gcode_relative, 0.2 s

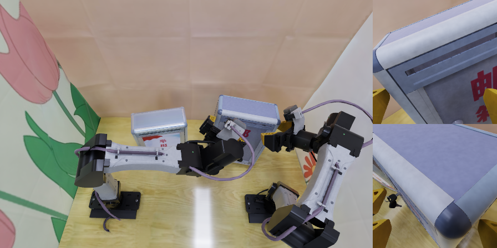R 191 -267 262, 58 65 -49, 61 -75 -26, 82. L 201 -112 263, 89 -35 -31, -44 -84 -32, 94. Camera -163 1 873, 53 3 -85, 3 -100 -2

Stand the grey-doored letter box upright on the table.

T1 G91 G1 X-3.0 Y1.4 Z-3.2 A-1.2 B-3.3 C0.2 S81.3
T2 G91 G1 X0.2 Y1.4 Z-1.9 A-1.1 B-3.9 C0.8 S94.0
